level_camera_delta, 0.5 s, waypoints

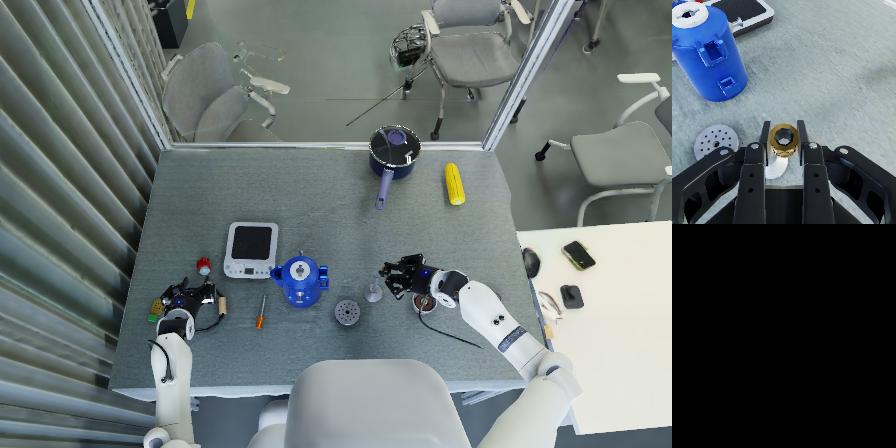R 149 1058 436, -64 61 46, 59 0 81, 26. L -371 1137 435, -2 57 82, -100 0 -3, 57. Camera 1211, 1 88 48, 100 -1 0

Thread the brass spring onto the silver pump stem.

R483493493500491500494 L500500500500500500499
